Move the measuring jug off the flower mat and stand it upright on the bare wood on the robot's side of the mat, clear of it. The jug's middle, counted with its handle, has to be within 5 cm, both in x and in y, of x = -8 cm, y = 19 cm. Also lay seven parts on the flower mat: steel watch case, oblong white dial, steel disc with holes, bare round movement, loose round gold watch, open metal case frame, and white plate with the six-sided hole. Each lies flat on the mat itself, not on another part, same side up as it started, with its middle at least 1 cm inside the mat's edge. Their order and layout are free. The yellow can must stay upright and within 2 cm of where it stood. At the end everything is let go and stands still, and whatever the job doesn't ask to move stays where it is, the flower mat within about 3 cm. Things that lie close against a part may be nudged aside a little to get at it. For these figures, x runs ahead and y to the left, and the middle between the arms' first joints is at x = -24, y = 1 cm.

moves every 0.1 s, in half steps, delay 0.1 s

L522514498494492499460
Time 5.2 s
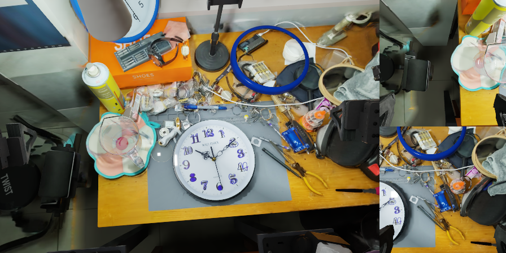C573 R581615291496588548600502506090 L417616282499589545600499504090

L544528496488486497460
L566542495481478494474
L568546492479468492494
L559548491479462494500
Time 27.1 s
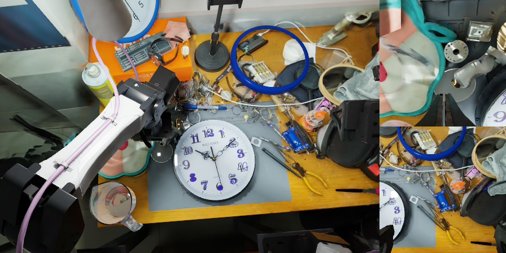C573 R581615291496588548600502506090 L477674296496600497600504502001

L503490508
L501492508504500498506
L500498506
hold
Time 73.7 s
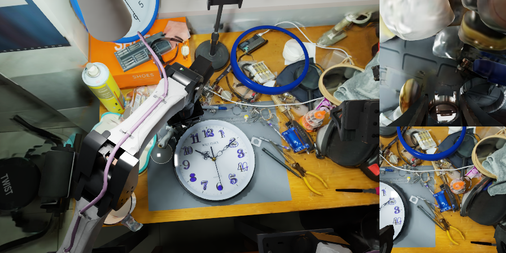C573 R581615291496588548600502506090 L496686310496600495595505531028

L503400514507524493500
L480404504507538493500
L455418490505546494500
L428438478505550494500
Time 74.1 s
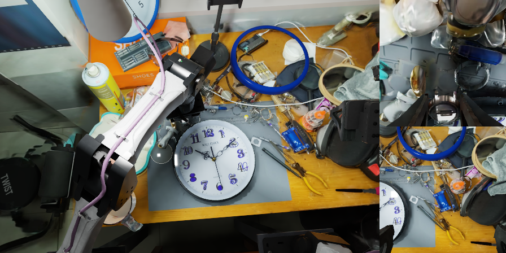C573 R581615291496588548600502506090 L495679310496600495598505520028

L420434485511548489500
L442434503519542484500
L451442512525544482500
L451454510525546482500
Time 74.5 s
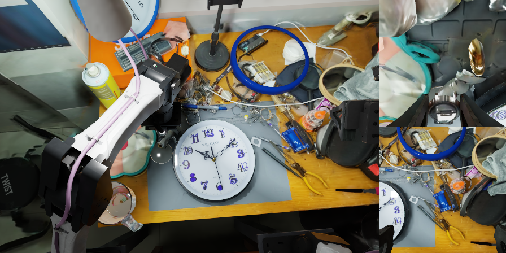C573 R581615291496588548600502506090 L481677302492599488600508499028

L454458506521542484500
L449456510523542484500
L445456513525544484500
L451458510523540484500
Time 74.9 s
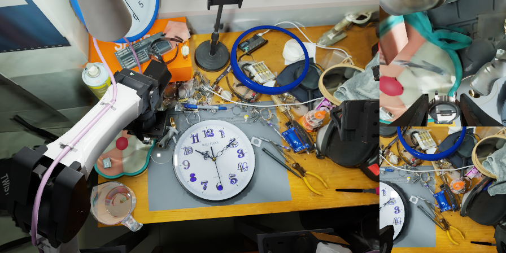C573 R581615291496588548600502506090 L470677297493599488598505481028

L447458510523542484500
L445462511523546484500
L448464506523542486500
L444466507523542486500
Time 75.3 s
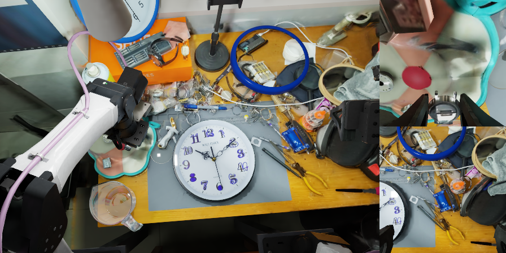C573 R581615291496588548600502506090 L459677292494599488593501463028

L442468507523544488500
L445470509523542488500
L447480508523542488500
L455486514523540490500
